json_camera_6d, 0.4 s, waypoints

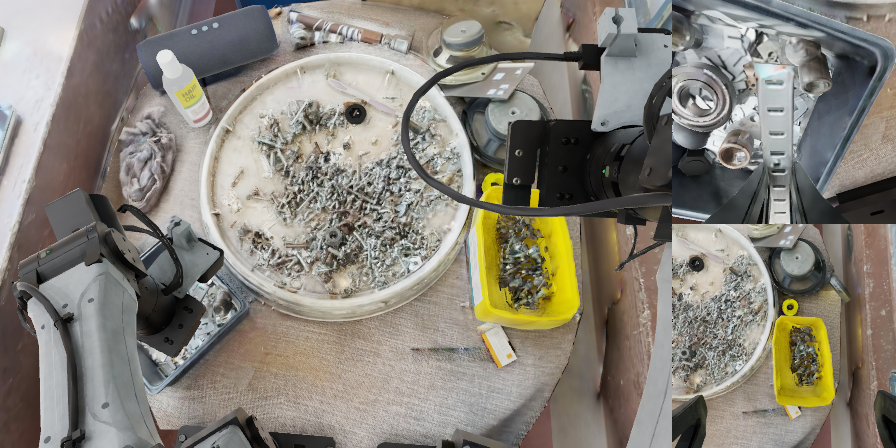R 203 -47 439, 7 -13 99, 100 5 -7, 98. L -200 127 648, 4 37 93, 89 42 -20, 15. Camera 718, -4 -35 -93
{"right": {"position": [0.203, -0.047, 0.439], "rotation": [0.038, -0.991, -0.131, 0.997, 0.047, -0.065], "gripper": 0.098}, "left": {"position": [-0.200, 0.127, 0.648], "rotation": [0.462, -0.832, 0.309, 0.886, 0.416, -0.204], "gripper": 0.015}}

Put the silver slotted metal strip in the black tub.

{"right": {"position": [0.203, -0.047, 0.439], "rotation": [0.038, -0.991, -0.131, 0.997, 0.047, -0.065], "gripper": 0.098}, "left": {"position": [-0.202, 0.129, 0.660], "rotation": [0.461, -0.833, 0.307, 0.886, 0.414, -0.206], "gripper": 0.000}}
